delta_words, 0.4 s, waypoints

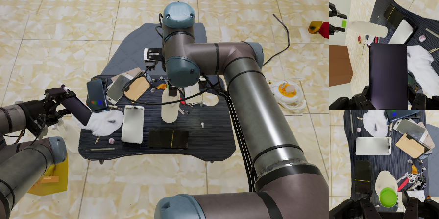R 41 745 478, 0 100 0, 4 0 100, 59. L -304 779 429, 57 57 59, -40 82 -41, 71. Camera 967, 2 89 46, 100 -2 0

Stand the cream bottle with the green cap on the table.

R right 49 up 75 near 64 tipnear 4 cw 13 tipleft 12 close 1 L right 0 close 40
